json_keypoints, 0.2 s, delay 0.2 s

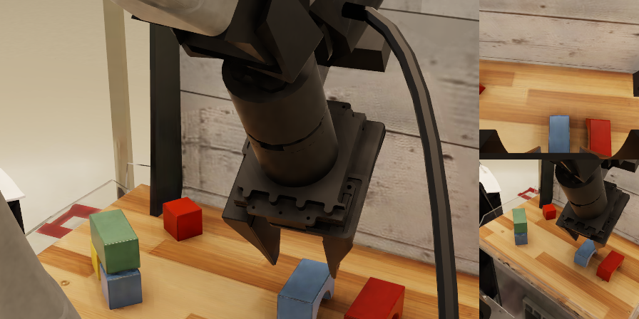R 277 -37 60, 58 4 -81, 9 -100 1, 47. Camera -205 -241 390, 80 43 -42, 48 -88 0
{"arm": {"points": [206.7, -41.9, 157.5, 273.9, -3.4, 59.9, 279.7, -70.3, 60.6]}}

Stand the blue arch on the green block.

{"arm": {"points": [214.4, -41.3, 136.3, 279.0, -1.4, 37.4, 284.9, -69.0, 37.2]}}
